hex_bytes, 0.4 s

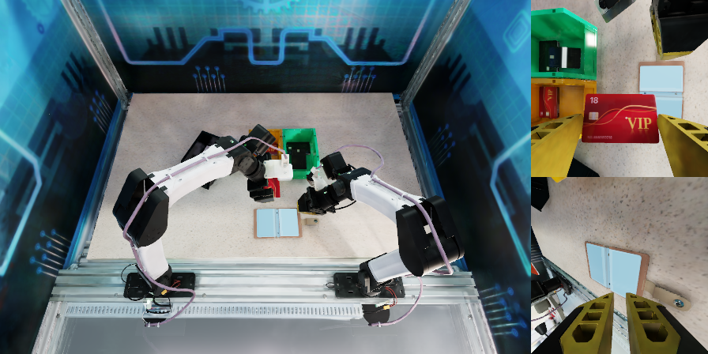R 119 875 388, -60 80 -2, 80 60 7, 12. L 17 814 452, 42 90 12, 5 11 -99, 84. Camera 942, 0 87 50, 100 -1 0

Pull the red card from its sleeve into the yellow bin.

8E28725B97B07FA7F8AE081B55B7C78516C6883272
